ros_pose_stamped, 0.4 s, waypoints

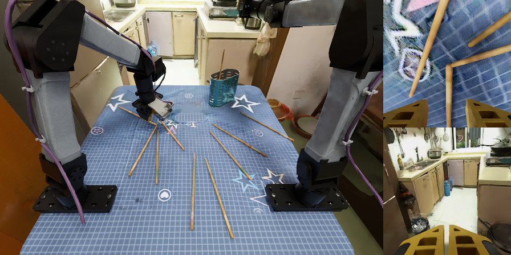R 552 -190 401, 94 33 2, 33 -94 -8, 0. L 331 159 48, 13 0 -99, -82 57 -11, 29. Camera -237 4 478, 76 -1 -66, -1 -100 0
right_pose: {position: {x: 0.5518, y: -0.1902, z: 0.4012}, orientation: {x: -0.692, y: -0.091, z: -0.701, w: 0.146}}
right_gripper: {position: 0.0000}
left_pose: {position: {x: 0.3307, y: 0.1588, z: 0.0482}, orientation: {x: -0.464, y: 0.883, z: -0.032, w: 0.059}}
left_gripper: {position: 0.0294}

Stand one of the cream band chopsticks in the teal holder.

right_pose: {position: {x: 0.5578, y: -0.1923, z: 0.3922}, orientation: {x: -0.692, y: -0.079, z: -0.703, w: 0.146}}
left_pose: {position: {x: 0.3251, y: 0.1721, z: 0.0458}, orientation: {x: -0.458, y: 0.887, z: -0.003, w: 0.064}}
